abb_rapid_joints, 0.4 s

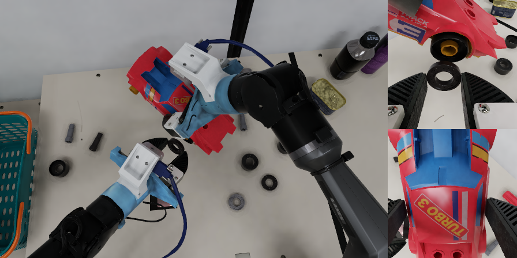R joints 23 100 -99 17 61 -28, 407 -52 230, 39 44 -81, 73 -68 -1, 94. L joints -45 84 -46 0 -2 1, 325 -9 154, 63 -57 -52, -68 -74 -1, 39. Camera 169 -44 723, 33 -3 -94, -11 -99 -1
T_ROB_R: MoveAbsJ [22.6,99.6,-99.5,16.6,61.5,-28.3], vmax, fine, tool0;
T_ROB_R: g_MoveTo 94.4;
T_ROB_L: MoveAbsJ [-44.5,83.7,-46.4,-0.5,-1.5,0.9], vmax, fine, tool0;
T_ROB_L: g_MoveTo 39.0;

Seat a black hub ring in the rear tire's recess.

T_ROB_R: MoveAbsJ [22.6,99.9,-99.6,16.5,61.4,-28.2], vmax, fine, tool0;
T_ROB_R: g_MoveTo 53.7;
T_ROB_L: MoveAbsJ [-44.9,83.0,-47.0,1.4,-2.4,-0.9], vmax, fine, tool0;
T_ROB_L: g_MoveTo 25.9;
